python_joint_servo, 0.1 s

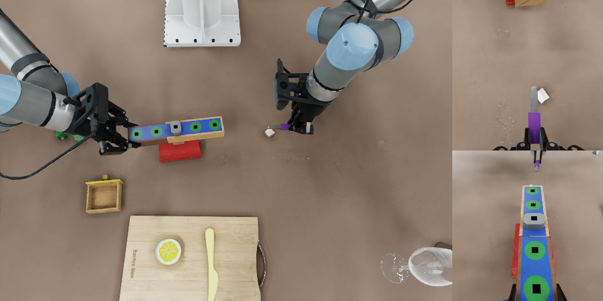R joints 46 -62 71 -18 138 -11, 499 -180 99, -7 64 -76, 99 11 0, 49. L joints -41 -116 -97 -102 -121 29, 476 234 95, -1 -11 -99, -100 3 1, 15. Camera 848 10 803, -39 5 -92, 5 100 4
right.servo_j([0.795, -1.074, 1.244, -0.323, 2.416, -0.200])
right.gripper.move(0.049)
left.servo_j([-0.723, -2.029, -1.690, -1.780, -2.113, 0.510])
left.gripper.move(0.015)

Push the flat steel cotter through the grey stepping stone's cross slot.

right.gripper.move(0.008)
left.servo_j([-0.642, -2.082, -1.718, -1.711, -2.029, 0.222])
left.gripper.move(0.000)
